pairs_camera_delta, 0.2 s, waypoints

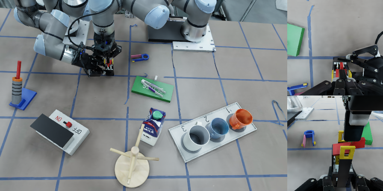R -175 -128 925, 82 28 49, 1 86 -51, 36. L -161 -162 846, -8 48 87, -100 -2 -9, 0. Camera 772, 8 -51 -86

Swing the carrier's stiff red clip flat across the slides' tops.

R: grip=-36 | L: position x=+0 y=+5 z=+4 rotation rx=+1.1 ry=+0.1 rz=+0.1
